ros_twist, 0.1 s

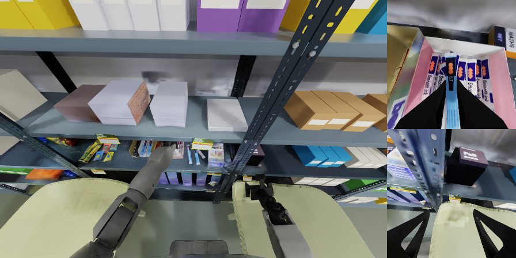R 413 -296 115, 79 -8 -61, 2 -99 16, 89. L 745 225 44, 65 7 -76, 11 -99 0, 21. Base. Camera 157 60 842, 69 -1 -73, 0 -100 1

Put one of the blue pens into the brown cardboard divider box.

right_twist: {linear: {x: 0.000, y: 0.000, z: 0.000}, angular: {x: 0.00, y: 0.00, z: 0.00}}
right_gripper: {position: 0.090}
left_twist: {linear: {x: -0.007, y: 0.000, z: 0.020}, angular: {x: 0.01, y: 0.05, z: 0.01}}
left_gripper: {position: 0.016}
cmd_vel: {linear: {x: 0.000, y: 0.000}, angular: {z: 0.00}}
